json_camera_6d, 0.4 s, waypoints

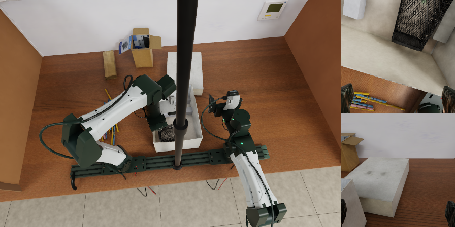R 224 -81 827, -21 -83 52, 98 -16 13, 93. L -68 30 779, -1 44 90, 40 82 -40, 86. Camera 890, -2 -46 -89
{"right": {"position": [0.224, -0.081, 0.827], "rotation": [0.020, -0.535, -0.845, 0.979, -0.163, 0.126], "gripper": 0.093}, "left": {"position": [-0.068, 0.030, 0.779], "rotation": [0.914, -0.360, 0.184, 0.405, 0.824, -0.396], "gripper": 0.086}}

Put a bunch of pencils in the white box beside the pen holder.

{"right": {"position": [0.224, -0.081, 0.827], "rotation": [0.020, -0.535, -0.845, 0.979, -0.163, 0.126], "gripper": 0.093}, "left": {"position": [-0.183, 0.044, 0.800], "rotation": [0.576, -0.754, 0.315, 0.817, 0.520, -0.249], "gripper": 0.086}}
